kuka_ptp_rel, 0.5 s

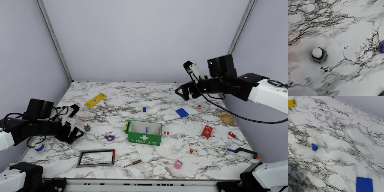R joints 31 75 66 -26 -6 -3, 336 -187 263, 66 50 -56, 60 -80 -1, 95. L joints -12 45 27 -34 13 14, 219 314 103, 54 -34 -77, -51 -86 2, 95. Camera -175 -1 643, 76 0 -65, 1 -100 1

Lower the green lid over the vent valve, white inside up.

L: PTP_REL {A1 5.20, A2 -0.12, A3 -3.28, A4 2.84, A5 2.09, A6 2.44}
